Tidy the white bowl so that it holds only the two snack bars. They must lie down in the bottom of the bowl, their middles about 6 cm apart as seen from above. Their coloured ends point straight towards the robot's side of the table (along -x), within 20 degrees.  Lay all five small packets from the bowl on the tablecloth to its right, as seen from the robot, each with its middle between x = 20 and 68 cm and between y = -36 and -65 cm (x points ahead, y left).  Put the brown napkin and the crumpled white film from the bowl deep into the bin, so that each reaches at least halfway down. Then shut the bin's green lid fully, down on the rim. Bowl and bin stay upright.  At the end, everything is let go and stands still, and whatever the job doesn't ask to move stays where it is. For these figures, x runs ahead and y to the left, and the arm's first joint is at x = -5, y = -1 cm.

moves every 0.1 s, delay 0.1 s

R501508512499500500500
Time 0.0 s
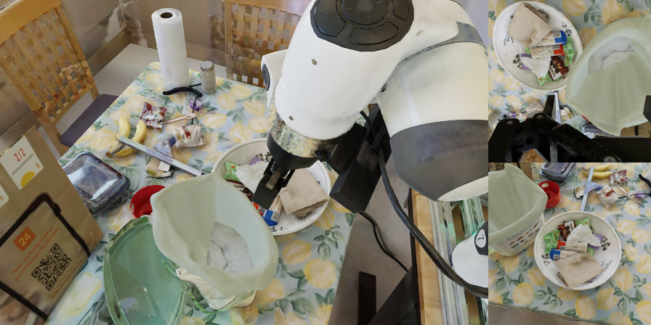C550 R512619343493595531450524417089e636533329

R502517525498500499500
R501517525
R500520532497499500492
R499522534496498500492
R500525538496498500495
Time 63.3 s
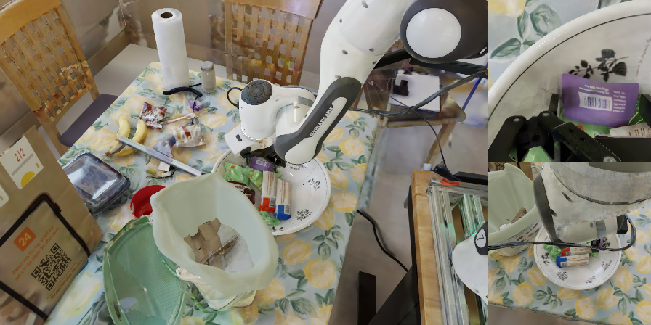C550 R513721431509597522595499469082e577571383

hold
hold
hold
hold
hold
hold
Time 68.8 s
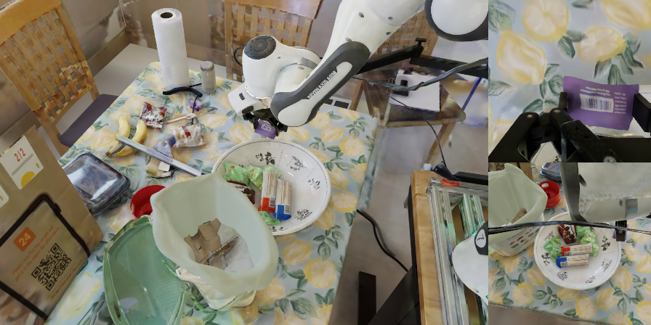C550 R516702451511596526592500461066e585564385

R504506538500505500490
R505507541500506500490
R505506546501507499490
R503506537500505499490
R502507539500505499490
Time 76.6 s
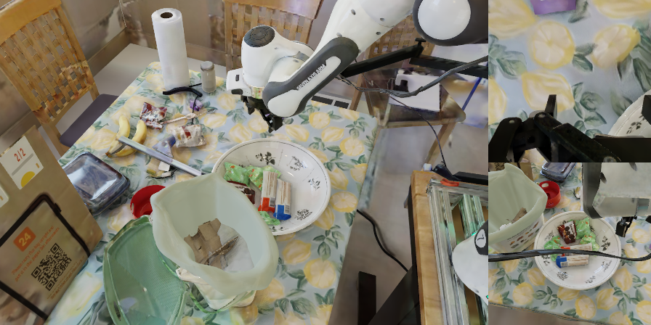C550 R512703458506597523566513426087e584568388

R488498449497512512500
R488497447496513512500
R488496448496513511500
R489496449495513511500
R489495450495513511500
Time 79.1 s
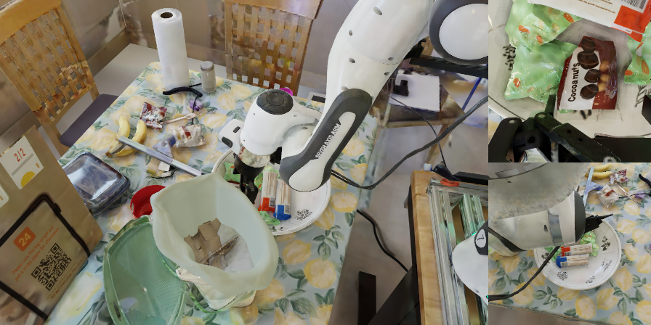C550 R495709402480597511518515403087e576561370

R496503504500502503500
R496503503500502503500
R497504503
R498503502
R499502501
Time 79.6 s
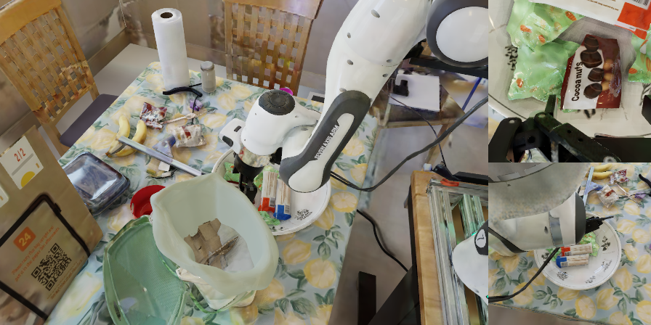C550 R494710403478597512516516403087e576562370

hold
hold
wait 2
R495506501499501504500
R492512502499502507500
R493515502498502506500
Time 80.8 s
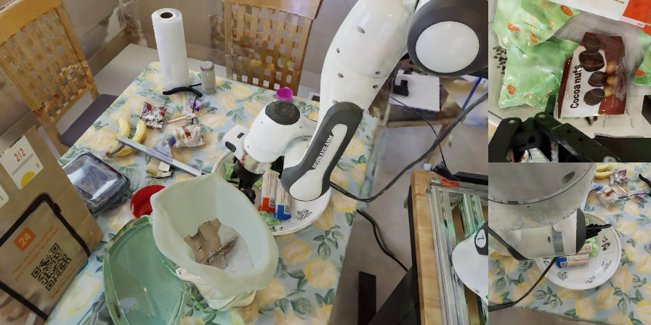C550 R492715403471595511514515402087e572567372

R495508504
R495509503
R495510503
R495508503
R496506502
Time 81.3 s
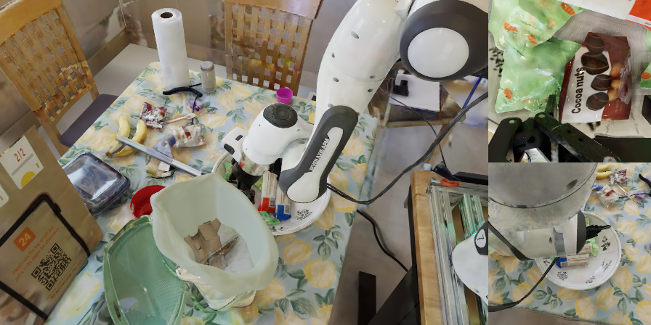C550 R491718403471595511513515402087e571570373

R496503502
R497502502
R497501502
R498501502
R499502501
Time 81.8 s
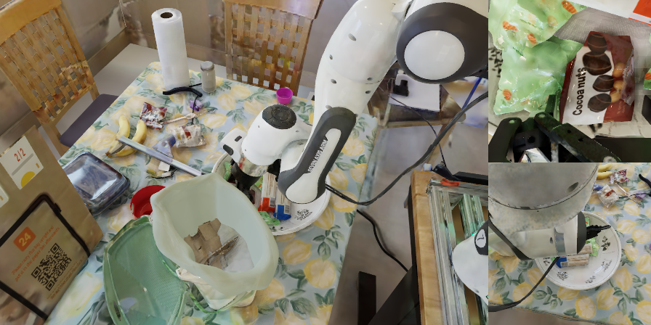C550 R490719404471595511513515402087e570571374

hold
hold
hold
hold
hold
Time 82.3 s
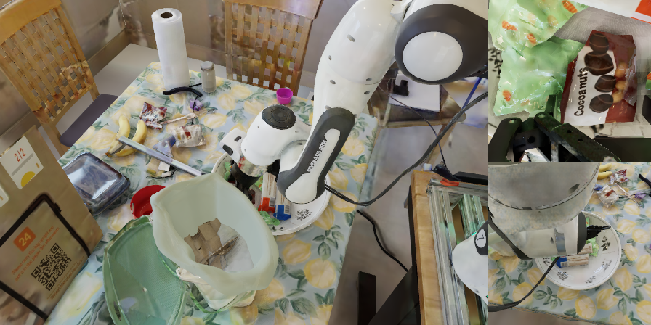C550 R490719404471595511513515402087e570571374

hold
hold
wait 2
R499499499500500500475
R499499499500500500475
R500500499500500499479
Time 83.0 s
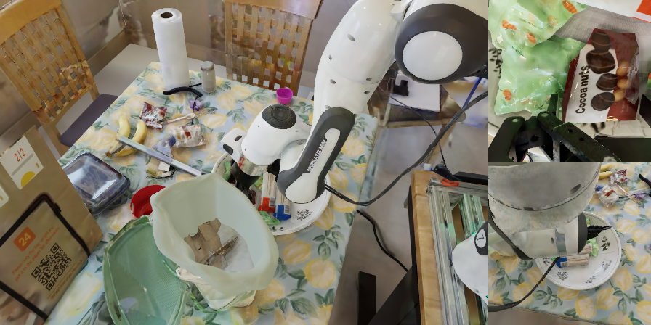C550 R490719404470595511512515402078e570571374

R502503497500500499489
R503505496
R503506495
R503506495
R503505495
R503505495
R503505495
R503505495
R503505495
R502500495
R502495495
R498485494
R495475494
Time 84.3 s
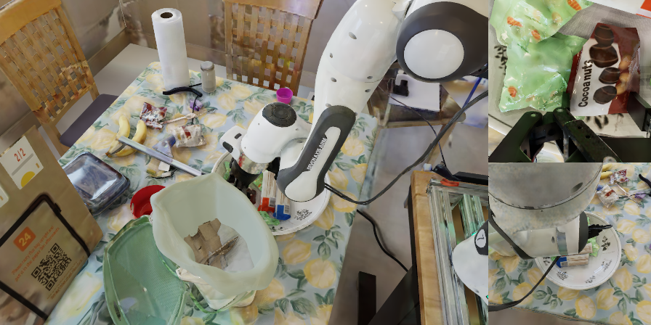C550 R489718405470595511512516402062e571571374

R495475494
R496477496
R499481501
R502484505
R503485506
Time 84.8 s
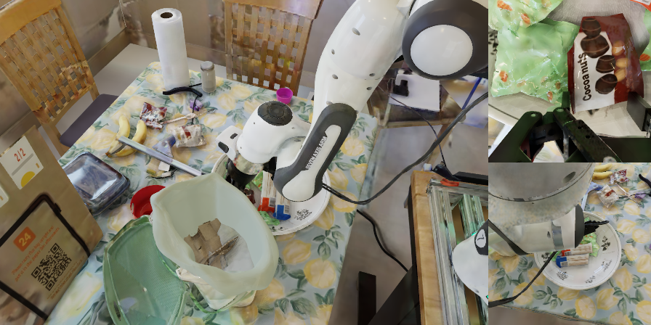C550 R487716402470595510513515402062e571569373

R503485506
R503486506
R503489504
R504494502
R504498499
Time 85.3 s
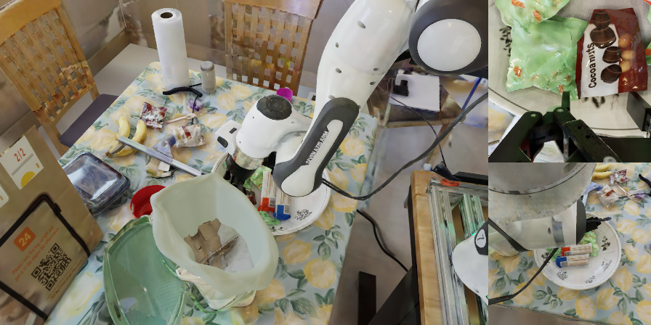C550 R487712404471595512512516402062e573567373

R502501498
R500502499
R499502500
R498501500
R498501500
R498501500
R498501500
R498501501
R498501501
R498501501
R501501501498504500500
R503501502495509500500
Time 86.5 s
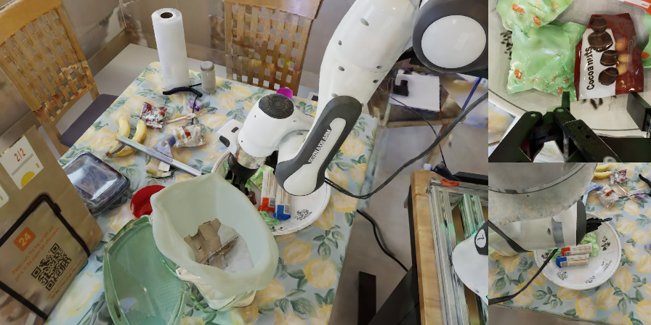C550 R488711403471595511512515402062e574566373

R507501503492515499490
R511502503490520498490
R514501503489523497487
R515500501488525496494
R516499500488526496490
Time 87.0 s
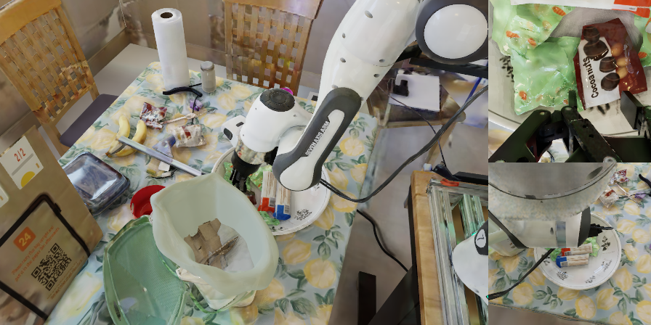C550 R491712405473596507493506400048e576566376

R516497500488526496494
R517496500488526495489
R517496499489526495494
R518495499489526494490
R518495498489526494494
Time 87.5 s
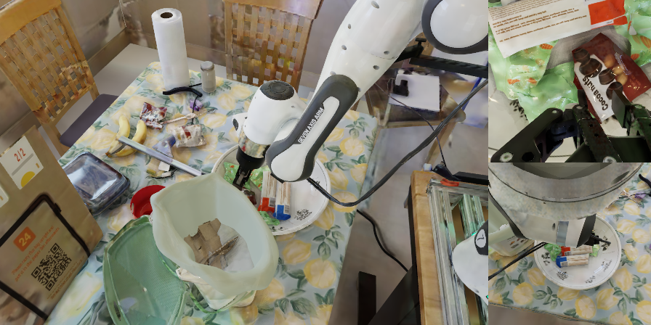C550 R496713407478598501462493408033e579565379

R518495498489526494488
R518495498489526494494
R518496499490526493488
R517496498490527493494
R516496498491527493488
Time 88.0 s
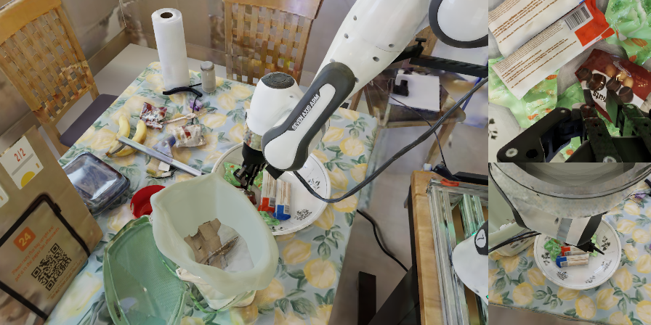C550 R502713408484599495435485426018e581563379

R515495499491525493494
R512496500493519494495
R511496501494518494491
R511496502495518494491
R510497501495517494494
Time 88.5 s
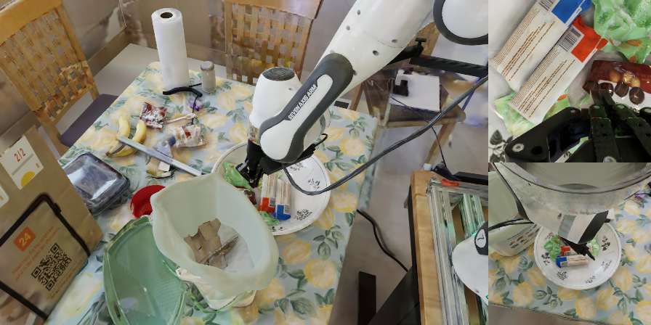C550 R506712408488599489417484446003e582562379

R509496501495516495500
R508496500496515495500
R505496500497511496500
R503496499498507497500
R501497498499504498500
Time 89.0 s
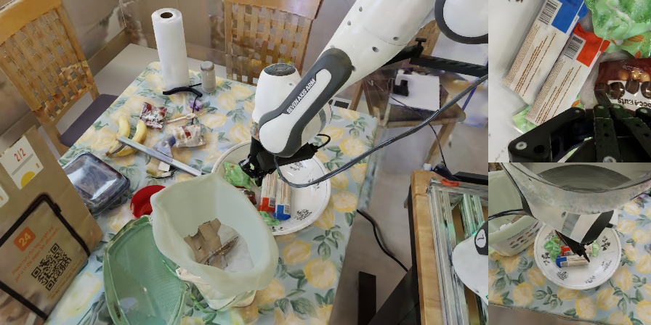C550 R509712409490599486409485461000e582561379

R501497498499503498500
R501497498499503498500
R501497498499503498500
R500497498
R500497498
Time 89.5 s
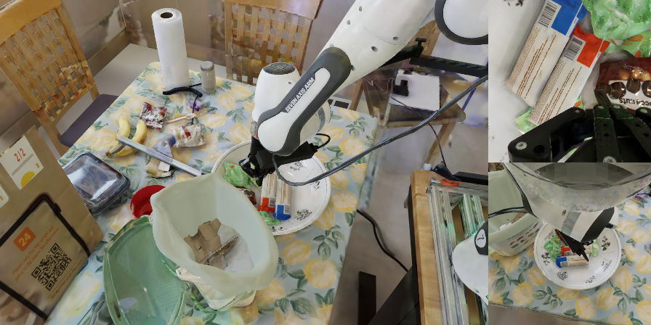C550 R509712408491599485408486463000e582561378

hold
hold
hold
hold
hold
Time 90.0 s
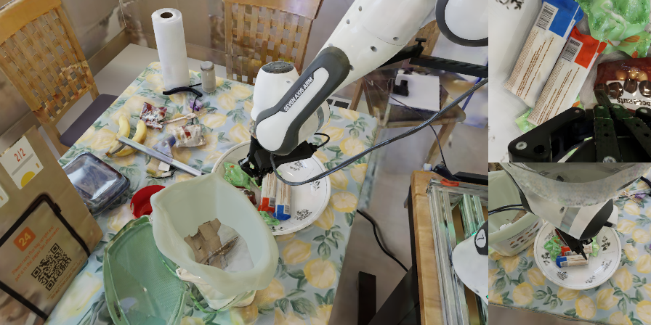C550 R509711408492599485408487464000e582561377

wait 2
R499510499
R498519498
R496528497
R494534497
R493530501
R494524503
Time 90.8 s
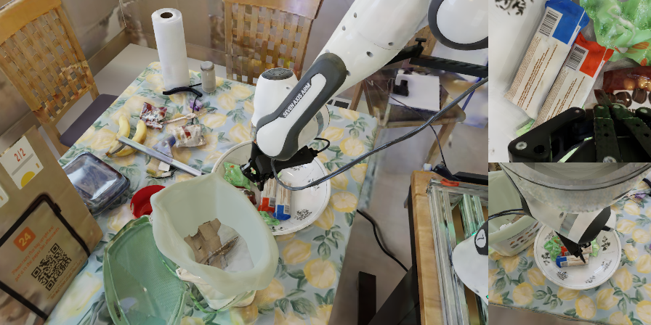C550 R511716406493598484407488464000e580563378

R500517507
R505511509
R511509511
R516510511
R521510510
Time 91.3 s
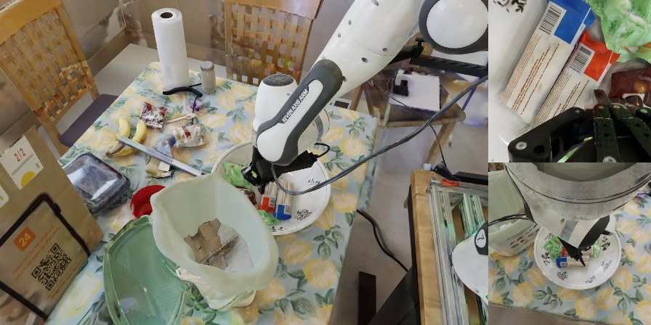C550 R512720407493599485407488466000e579565380

R524510509501498502500
R523507508501498502500
R520504506501498503500
R513497502501497503500
R507490499500497503500
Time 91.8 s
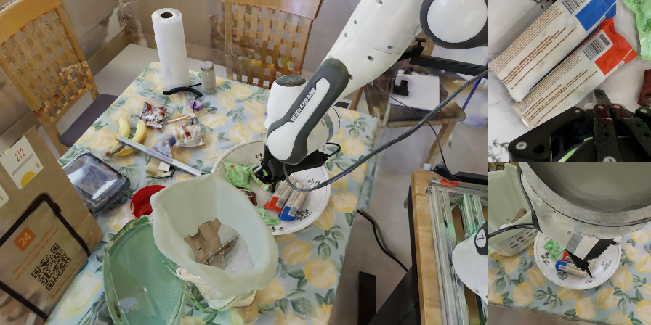C550 R520722411493599485407489466000e581565382

R498476489500495504500
R492465480499492506500
R488468468498486509540
R488475462498483511540
R492485468498485509540
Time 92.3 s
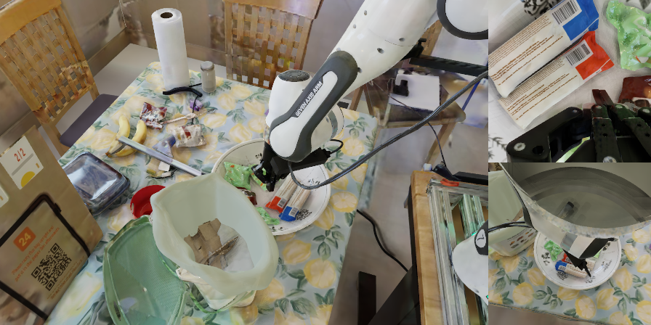C550 R517715405490598484410484459009e584561381

R494493473499486509540
R493496478500487509540
R492497481500488509540
R492497484500490509539
R492498487500492508529
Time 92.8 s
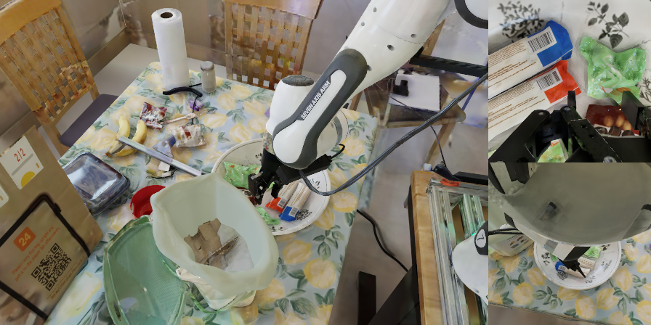C550 R513712395485597479419476446057e588558381

R494499493501494507519
R494500494501495506510
R494500494501495506500
R493500493500495506500
R492500492500494506500
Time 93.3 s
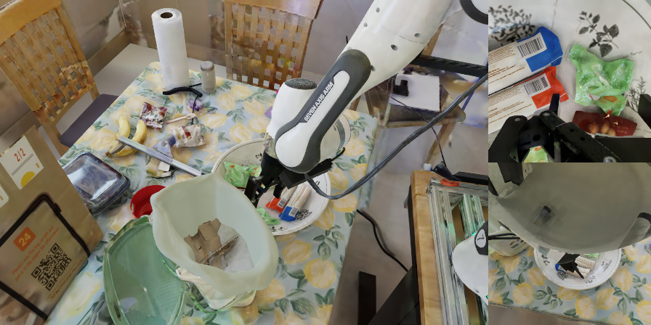C550 R512712391482596478424473442081e589558382

R492501493500495506500
R493502496501496506500
R494502498501497505500
R495502499501498505500
R495502500500498504500
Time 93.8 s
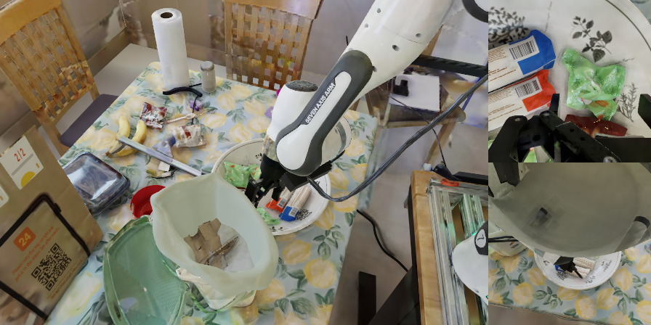C550 R511711389481596478426471439081e589558382

R495502501500498504500
R495502501500498504500
R495502501500499503500
R497502500
R498501500
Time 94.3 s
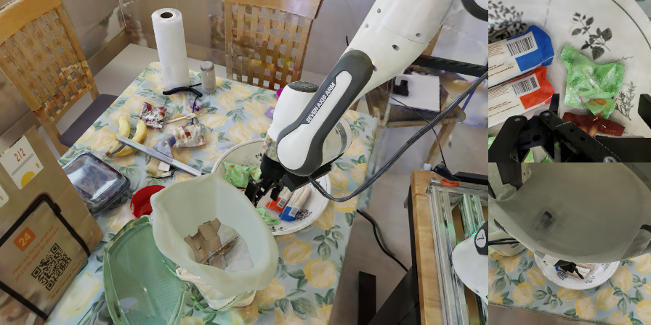C550 R511712389479595478428469438081e590559384

hold
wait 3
R498507498499503499500
R498514496498506498500
R497516496497506498500
R496518495498505498500
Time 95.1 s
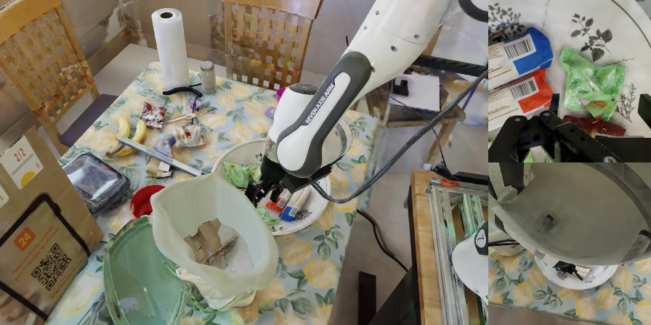C550 R511713388478595477427468439081e589560385

R494518496499504499500
R494516497500504499500
R494515498500503499500
R495511499501503498500
R495511500501503498500
